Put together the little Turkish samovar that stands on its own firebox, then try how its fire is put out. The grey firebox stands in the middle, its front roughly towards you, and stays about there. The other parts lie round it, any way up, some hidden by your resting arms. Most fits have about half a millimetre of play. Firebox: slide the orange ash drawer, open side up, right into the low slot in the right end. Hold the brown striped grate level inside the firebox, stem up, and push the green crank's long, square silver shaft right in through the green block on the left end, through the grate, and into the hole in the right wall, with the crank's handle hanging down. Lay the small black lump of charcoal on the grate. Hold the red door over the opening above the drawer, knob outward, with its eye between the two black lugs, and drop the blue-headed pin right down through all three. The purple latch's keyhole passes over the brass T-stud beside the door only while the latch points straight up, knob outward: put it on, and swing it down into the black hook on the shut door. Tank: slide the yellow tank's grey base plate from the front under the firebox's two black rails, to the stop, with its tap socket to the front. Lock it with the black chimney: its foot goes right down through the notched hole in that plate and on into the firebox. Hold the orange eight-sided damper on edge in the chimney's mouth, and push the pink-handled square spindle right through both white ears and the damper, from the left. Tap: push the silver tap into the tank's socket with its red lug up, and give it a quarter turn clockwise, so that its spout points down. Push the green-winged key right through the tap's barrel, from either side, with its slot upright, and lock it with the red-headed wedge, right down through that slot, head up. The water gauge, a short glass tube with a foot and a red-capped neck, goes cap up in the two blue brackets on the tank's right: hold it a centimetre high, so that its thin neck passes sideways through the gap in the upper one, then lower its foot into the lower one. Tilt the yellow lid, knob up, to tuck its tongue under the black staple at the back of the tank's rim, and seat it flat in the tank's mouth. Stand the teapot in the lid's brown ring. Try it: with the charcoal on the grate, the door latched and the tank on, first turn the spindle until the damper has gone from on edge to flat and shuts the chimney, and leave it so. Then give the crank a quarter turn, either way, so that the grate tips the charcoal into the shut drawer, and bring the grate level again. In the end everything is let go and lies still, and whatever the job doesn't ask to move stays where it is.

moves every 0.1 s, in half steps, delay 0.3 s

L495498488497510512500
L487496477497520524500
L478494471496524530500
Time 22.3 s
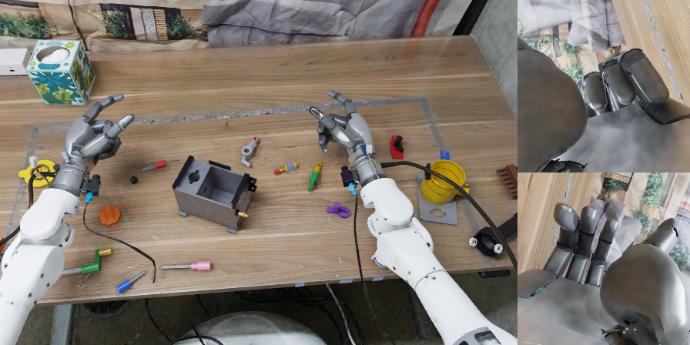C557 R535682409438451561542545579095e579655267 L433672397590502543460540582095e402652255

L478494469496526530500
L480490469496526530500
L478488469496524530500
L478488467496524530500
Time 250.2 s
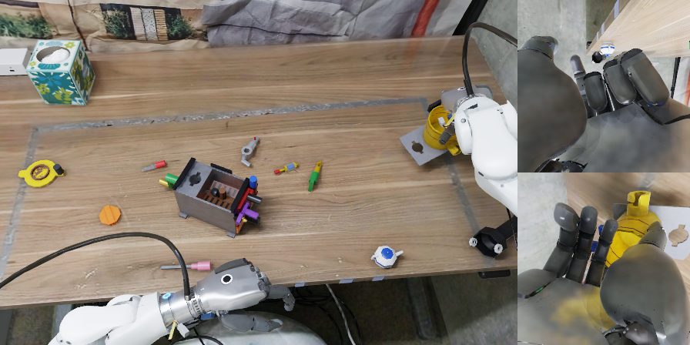C557 R608688398490597522537483591073e610627272 L512702301563577496556459572022e403654236

R480512461495514510490
R481512457493516512490
R479512459493514512490
R482510469496512508490
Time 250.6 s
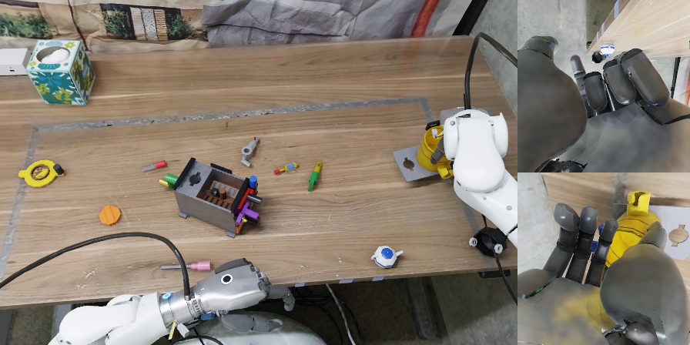C557 R604692386483597518555494583073e608630270 L512702301563577496556459572022e403654236

R491512483498508504490
R495518492
R496520496
R500518496
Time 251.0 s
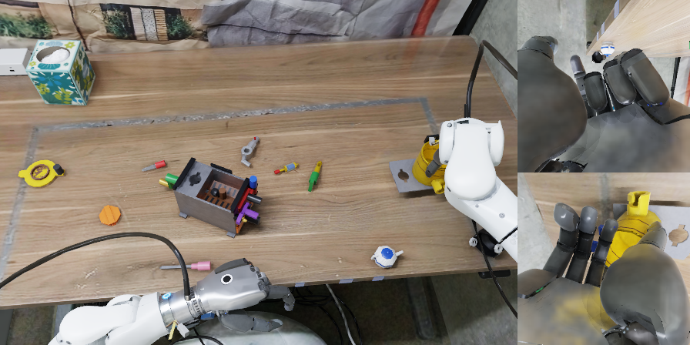C557 R601695379479596516562500578073e608632269 L512702301563577496556459572022e403654236

R500516496
R500516496500502502490e504494502
R500516498e504492504
R506508500
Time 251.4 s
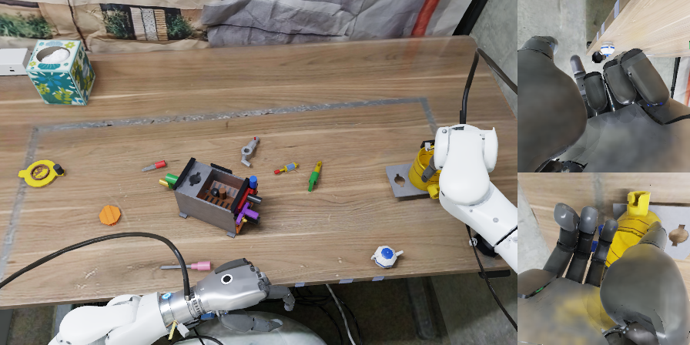C557 R600699379479596516562501578073e607633269 L512702301563577496556459572022e403654236

R508498502
R506496502
R506496502
R504496502
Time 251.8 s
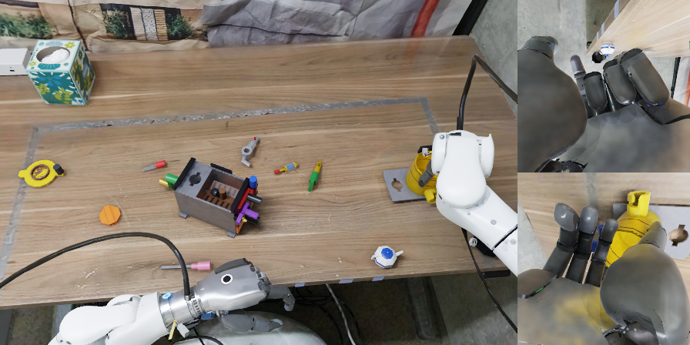C557 R600702378477596515562502578073e607632269 L512702301563577496556459572022e403654236

R504496502
R504496502
R502498502
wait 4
R500506500
R500512500
R498516498
R496518498
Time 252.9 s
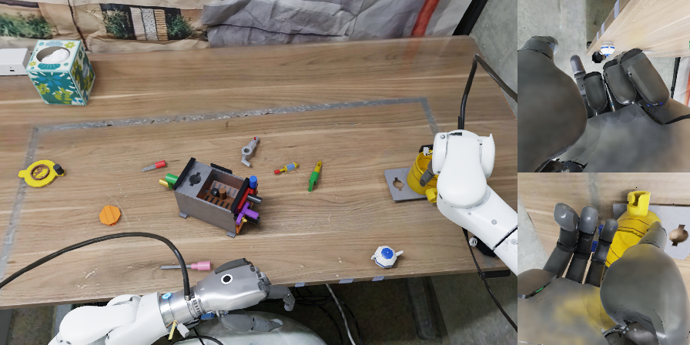C557 R600701378478596516563501578073e607632269 L512702301563577496556459572022e403654236

R496518498
R496514496
R496508496
R496506496
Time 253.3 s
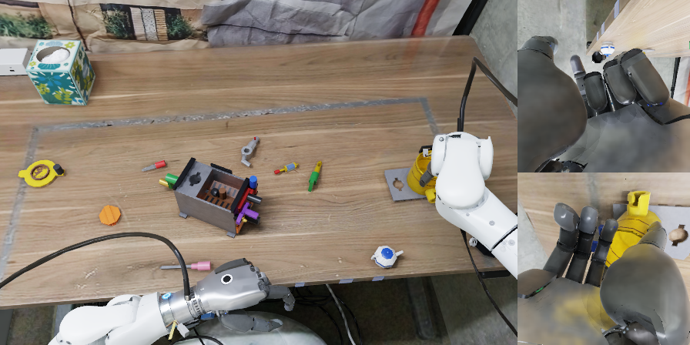C557 R601703379478596517563501578073e607633269 L512702301563577496556459572022e403654236

R496504498
R496504498
R496504498
R498502498
hold
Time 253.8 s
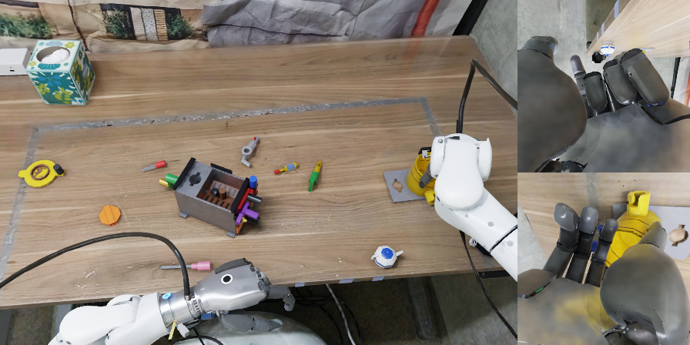C557 R601704378478596516563501578073e606633269 L512702301563577496556459572022e403654236

hold
hold
R500500500500500498522
R500500500500500498522
R498500500500502500518
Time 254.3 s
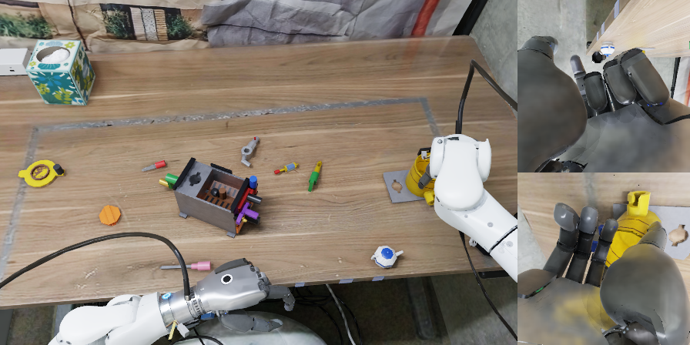C557 R600704378478596516563501578073e606634269 L512702301563577496556459572022e403654236

hold
hold
hold
hold
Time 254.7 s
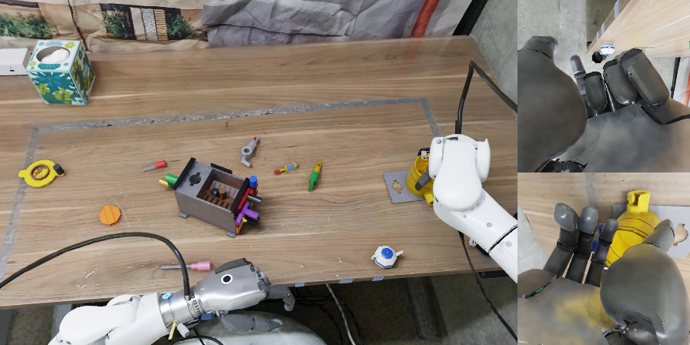C557 R600704378479596516563501578088e606633269 L512702301563577496556459572022e403654236

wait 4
R500478502
R498454504
R503438518504496496500
R508436531506492492500
R513448547509486487500
R518456561513480481500
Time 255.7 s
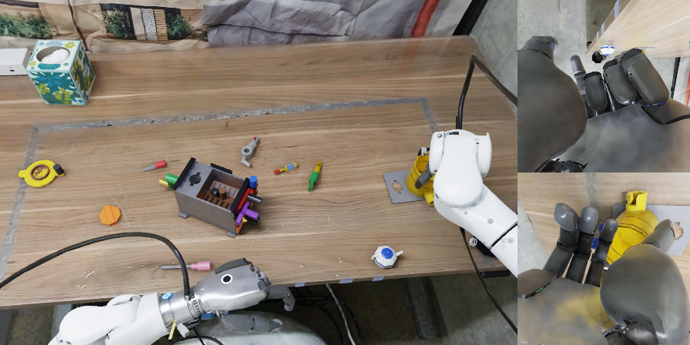C557 R600698379479596516563501578088e607632270 L512702301563577496556459572022e403654236

R519472551511482483500e507480514
R517476549509482483500e507480514
R516470559509478481500
R513472549507482484500
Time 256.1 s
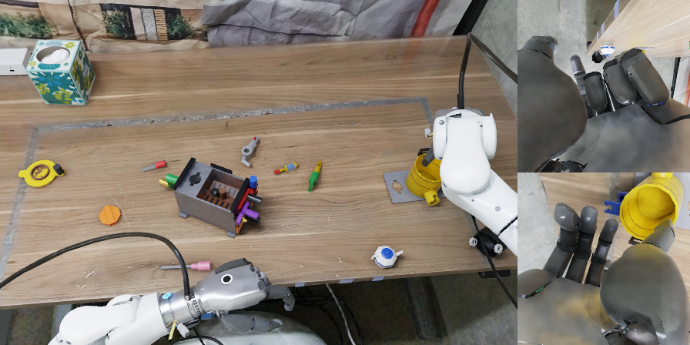C557 R602690389486597521553489584088e608629273 L512702301563577496556459572022e403654236

R513470549507482484500
R510468559509476481500
R509474543507482484500
R505476542507480484500
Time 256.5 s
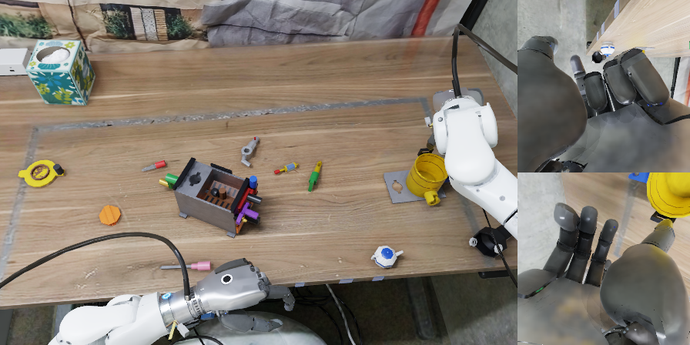C557 R604685399494597525539479589088e609626276 L512702301563577496556459572022e403654236

R499472554509472481500
R496468560507468478500
R496470556505468478500
R493474552505468480500
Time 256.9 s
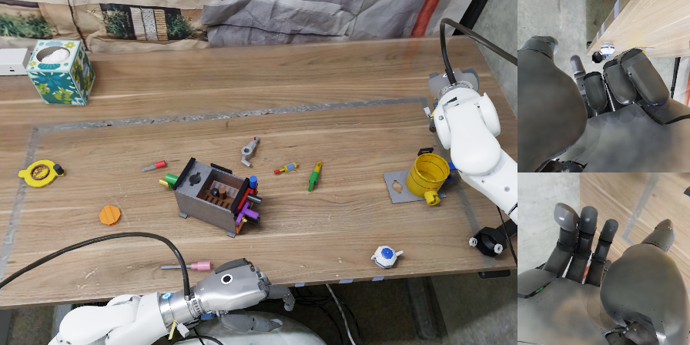C557 R603679410501595531520469593088e609624278 L512702301563577496556459572022e403654236

R491480546505468480500
R490488537501466482500
R488494531499466482500
R491498523497466484500
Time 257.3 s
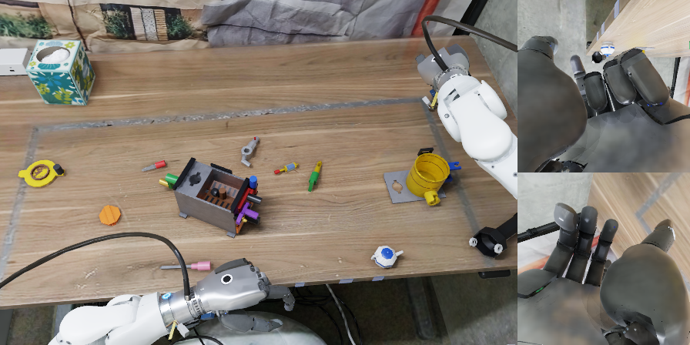C557 R600674420507593536493464593088e609621281 L512702301563577496556459572022e403654236

R487504517495464486500
R492512505491464487500
R496516496489466489500
R501522482485468491500
